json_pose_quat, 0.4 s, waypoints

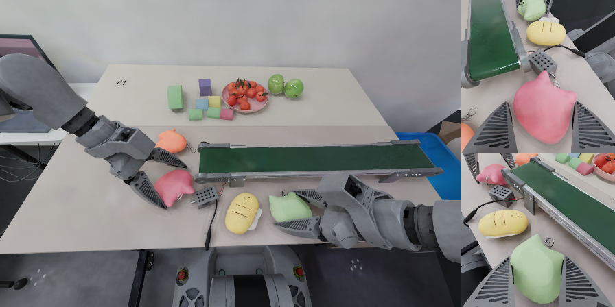R 432 -94 33, 33 41 -85, 79 -62 0, 95. L 506 218 24, -16 -50 -85, -95 30 0, 118. Camera 309 76 488, 55 -4 -84, -2 -100 3
{"right": {"position": [0.432, -0.094, 0.033], "rotation": [0.119, -0.865, -0.420, -0.248], "gripper": 0.095}, "left": {"position": [0.506, 0.218, 0.024], "rotation": [0.221, 0.568, -0.776, 0.163], "gripper": 0.118}}

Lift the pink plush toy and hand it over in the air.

{"right": {"position": [0.432, -0.093, 0.033], "rotation": [0.120, -0.865, -0.420, -0.247], "gripper": 0.120}, "left": {"position": [0.506, 0.217, 0.024], "rotation": [0.222, 0.565, -0.778, 0.162], "gripper": 0.078}}
